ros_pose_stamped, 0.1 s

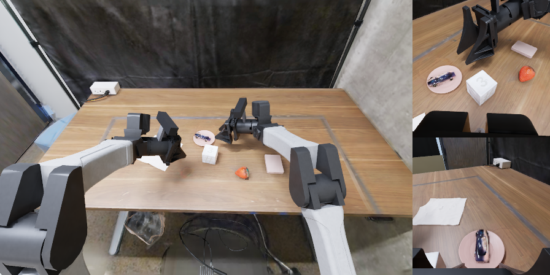R 601 -18 59, 33 91 -26, 94 -35 -3, 48. L 455 117 95, 44 -74 -51, -84 -54 5, 0. Camera 37 18 637, 68 2 -73, 2 -100 -2
right_pose: {position: {x: 0.6011, y: -0.0182, z: 0.0590}, orientation: {x: -0.658, y: -0.446, z: -0.492, w: 0.355}}
right_gripper: {position: 0.0482}
left_pose: {position: {x: 0.4548, y: 0.1174, z: 0.0952}, orientation: {x: 0.768, y: -0.406, z: 0.424, w: 0.257}}
left_gripper: {position: 0.0000}

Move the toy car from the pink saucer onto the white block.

right_pose: {position: {x: 0.6001, y: -0.0143, z: 0.0576}, orientation: {x: -0.641, y: -0.458, z: -0.497, w: 0.364}}
right_gripper: {position: 0.0481}
left_pose: {position: {x: 0.4546, y: 0.1172, z: 0.0952}, orientation: {x: 0.768, y: -0.406, z: 0.423, w: 0.258}}
